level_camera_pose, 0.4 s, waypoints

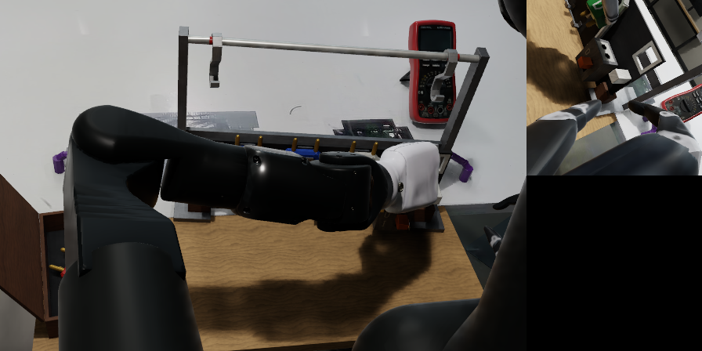R 367 603 566, -65 36 67, 31 -68 67, 25, tips -6 88 168, -6 138 177, -16 96 119, -34 97 119, -51 98 109. L 231 601 604, -8 70 70, 98 -5 17, 31, tips -14 92 170, -15 148 177, 1 103 122, 22 107 121, 38 110 118. Camera 719, 7 70 71, 99 -10 0
R592651392435536567531432567025t500500500i500500500m500500500r500500500l500500500 L558650401492570570598495517031t500500500i500500500m500500500r500500500l500500500

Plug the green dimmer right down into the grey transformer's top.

R592651392435536567531432566029 L565649407494531595600499506000
